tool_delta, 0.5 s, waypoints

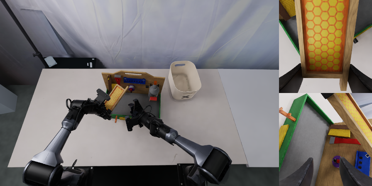R -28 785 329, -51 58 64, -18 -80 58, 40. L -172 790 326, 27 91 32, 78 -1 -63, 67. Camera 988, 2 88 48, 100 -2 0

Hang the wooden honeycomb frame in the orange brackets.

R501518492486523467501 L520510504496500511496
